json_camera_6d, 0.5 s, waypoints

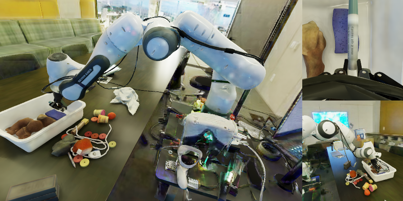R -494 45 827, -34 65 68, 43 -53 73, 18. Camera 622, 14 -84 -52
{"arm": {"position": [-0.494, 0.045, 0.827], "rotation": [-0.836, -0.540, 0.102, 0.433, -0.532, 0.728], "gripper": 0.018}}

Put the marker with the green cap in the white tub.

{"arm": {"position": [-0.497, 0.070, 0.849], "rotation": [-0.833, -0.533, 0.146, 0.456, -0.514, 0.727], "gripper": 0.000}}
